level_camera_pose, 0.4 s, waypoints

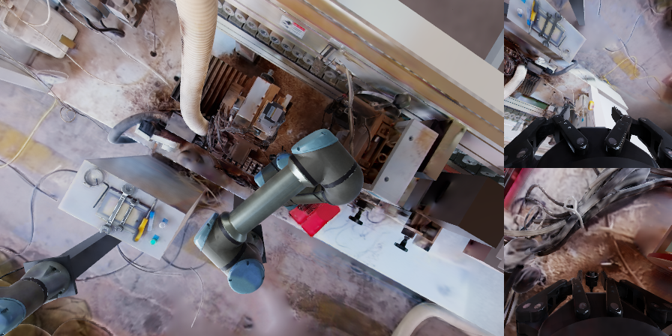R 253 1257 -44, 14 99 3, -99 14 5, 42. L -835 495 -141, -9 89 46, -99 -3 -14, 88. Camera 1280, 7 99 -8, 100 -7 0
R563814239514599503401514505042 L291624215491589546401497486088

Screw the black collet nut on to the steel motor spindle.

R563815239514599503401514505002
